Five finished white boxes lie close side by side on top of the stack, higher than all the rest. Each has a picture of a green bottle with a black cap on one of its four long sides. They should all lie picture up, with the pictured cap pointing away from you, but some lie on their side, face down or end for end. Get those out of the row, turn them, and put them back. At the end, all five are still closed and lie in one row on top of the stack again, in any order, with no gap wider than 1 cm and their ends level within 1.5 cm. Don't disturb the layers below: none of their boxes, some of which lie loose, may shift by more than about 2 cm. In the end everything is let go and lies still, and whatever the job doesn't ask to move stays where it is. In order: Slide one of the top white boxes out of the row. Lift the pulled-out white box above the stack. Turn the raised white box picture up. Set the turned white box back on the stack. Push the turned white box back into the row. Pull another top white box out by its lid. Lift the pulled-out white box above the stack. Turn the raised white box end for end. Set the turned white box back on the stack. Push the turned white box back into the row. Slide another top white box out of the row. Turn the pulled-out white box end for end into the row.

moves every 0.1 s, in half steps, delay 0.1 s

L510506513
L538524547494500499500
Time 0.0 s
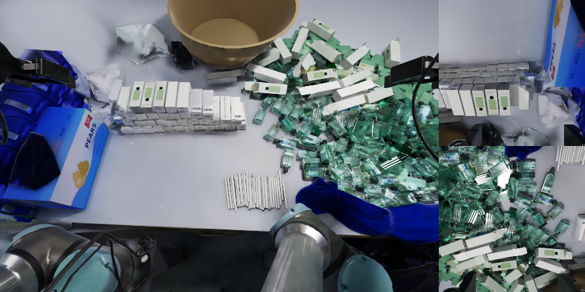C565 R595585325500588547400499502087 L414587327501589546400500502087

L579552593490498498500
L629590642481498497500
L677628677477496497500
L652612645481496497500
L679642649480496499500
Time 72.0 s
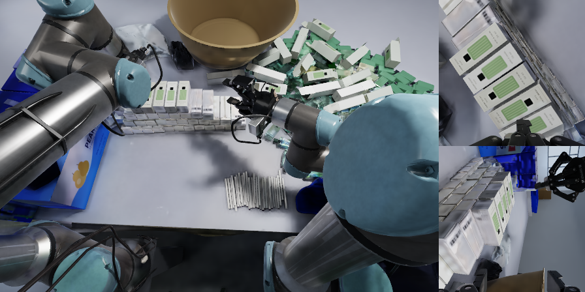C565 R504629358424526560480403517067 L435630365500597526438520424000

L502502500499678547500
L502502500500638536500
L502502500498598527500
L502502502498560516500
L502502502499532508500
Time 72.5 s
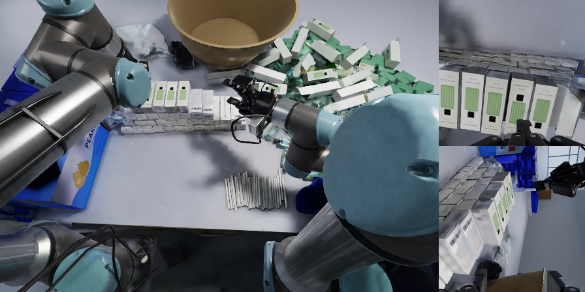C565 R504629358424526560480403517067 L435630365500597526401503488000

L502500502499516504500
L502500502500508502500
hold
hold
hold
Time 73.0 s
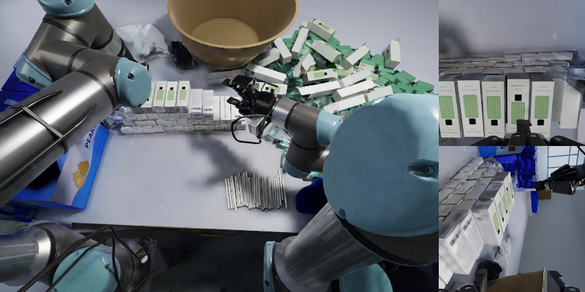C565 R504629358424526560480403517067 L435630365500597526400500499000

hold
L501510494
L500518486
L501528480
L500532476
L500534474
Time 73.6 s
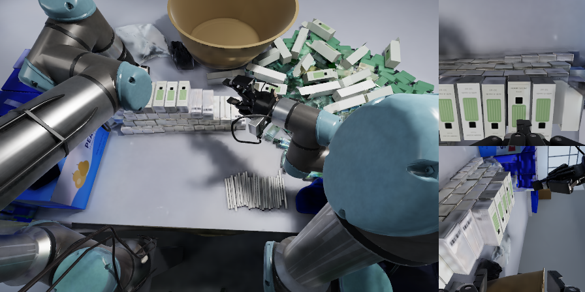C565 R504629358424526560480403517067 L435632364500597526400500499000

L500536472
L498536472
L498536472
L498536472
L500538472
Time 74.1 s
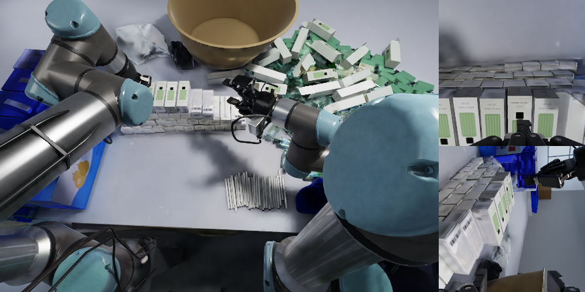C565 R504629358424526560480403517067 L435637360500597526400500499000

L500538472
L500538472
L500538472
L498538472
L498538474
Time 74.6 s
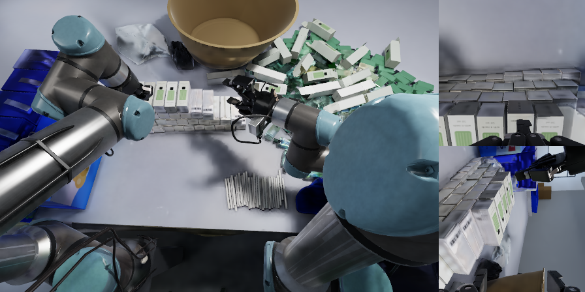C565 R504629358424526560480403517067 L435643356500597526400500499000

L498538476
L499540478
L499542482
L498544486
L498546490
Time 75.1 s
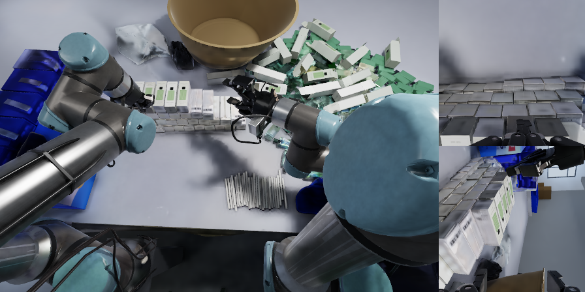C565 R504629358424526560480403517067 L435648353500597526400500499000

L500546498
L498544502
L498534514
L498526525
L497516533
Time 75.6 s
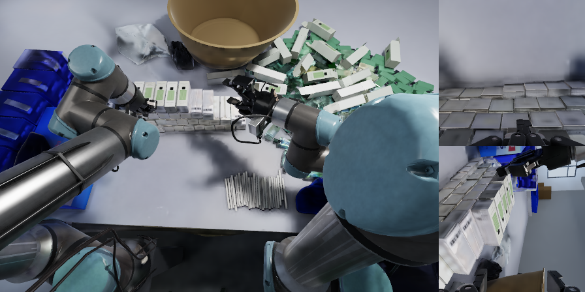C565 R504629358424526560480403517067 L436654353500596526400500499000

L498508541
L498504543
L499502545
L497500545
L497500547
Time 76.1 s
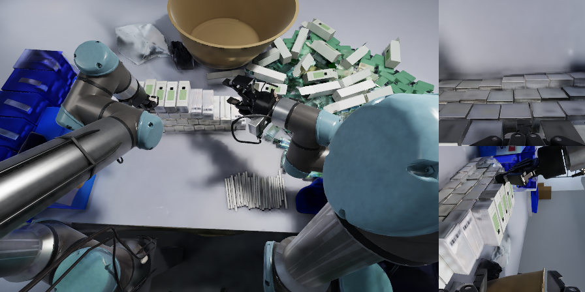C565 R504629358424526560480403517067 L435656359500597526400500499000

L497500535
L498500525
L498500512
L499500506
L499458492
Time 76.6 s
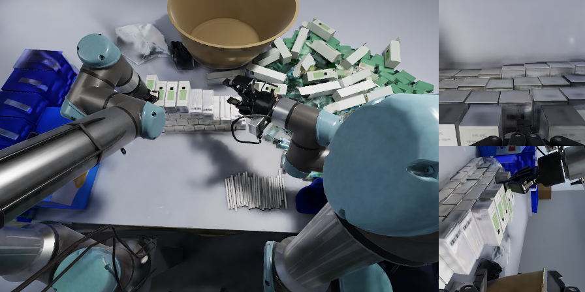C565 R504629358424526560480403517067 L435656364500597526400500499000

L499414482
L498398510
L499394545
L499396587500500500524
L496398620500500500524
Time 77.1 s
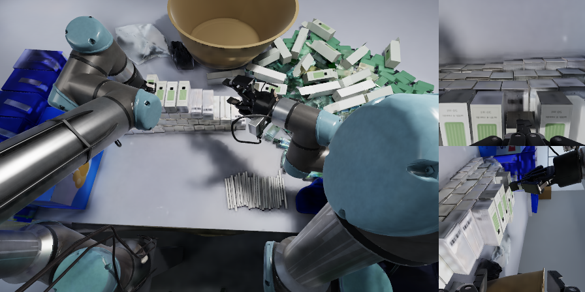C565 R504629358424526560480403517067 L435646365500597526400500499000

L496406632498500500540
L496410634498500500540
L497434600498500500540
L498458567500500500534
L500476536500500500521
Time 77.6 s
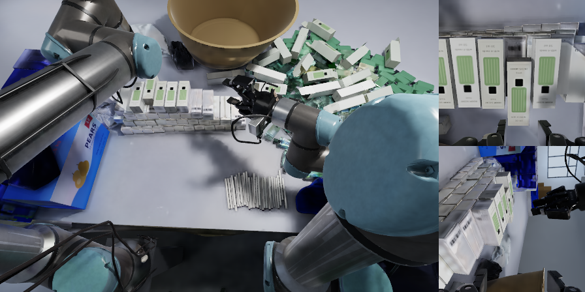C565 R504629358424526560480403517067 L435632384500597526400500499039

L498490516500500500518
L499496506500500500505
hold
hold
hold
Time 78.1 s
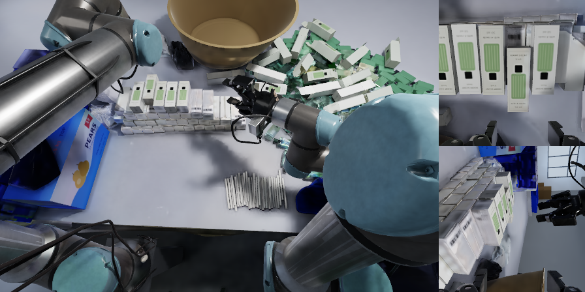C565 R504629358424526560480403517067 L435630387500597526400500499059

hold
L500510502
L501520504
L501530508
L500538512
L500542512
L500544514
L500544514
